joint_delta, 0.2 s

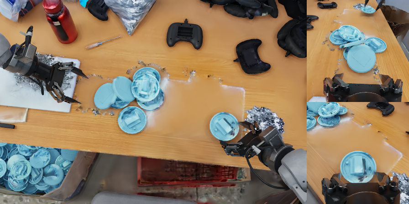R joints -122 5 70 124 62 -33 -16, 400 -237 33, 44 45 -77, 72 -70 0, 82. L joints 135 37 -71 -73 -69 -16 67, 482 224 45, -8 -74 -67, -100 5 7, 87. Camera 113 -35 1142, 31 3 -95, 11 -99 0

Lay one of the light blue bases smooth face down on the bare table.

R499463489493535516532494 L502504500489504507482501
